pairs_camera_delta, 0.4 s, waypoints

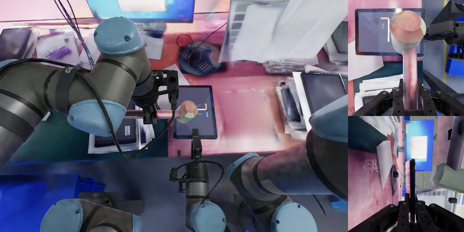R 78 62 647, 0 -90 44, -2 -44 -90, 11. L -61 -5 569, 13 43 90, 3 90 -43, 30. Camera 750, -2 -42 -91

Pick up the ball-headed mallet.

R: position x=-13 y=-53 z=-14 rotation rx=-17.4 ry=-0.7 rz=-2.4 grip=-11 | L: position x=-158 y=-19 z=+16 rotation rx=+0.6 ry=-2.4 rz=-11.8 grip=-30
